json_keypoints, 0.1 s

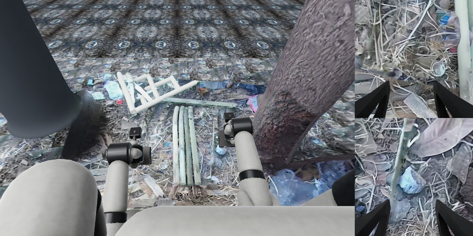R 542 -164 106, 43 0 -90, 4 -100 1, 54. L 461 200 109, 50 -12 -86, 0 -99 14, 53. Base. Camera 65 59 749, 70 0 -72, 0 -100 0
{"right": {"points": [490.0, -164.2, 213.9, 540.4, -127.1, 105.1, 543.0, -200.8, 106.2]}, "left": {"points": [400.9, 215.2, 212.3, 460.6, 164.4, 114.4, 460.7, 236.4, 104.2]}, "base": [0.0, 0.0, 0.000]}

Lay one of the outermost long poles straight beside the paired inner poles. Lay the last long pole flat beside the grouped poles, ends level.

{"done": true}
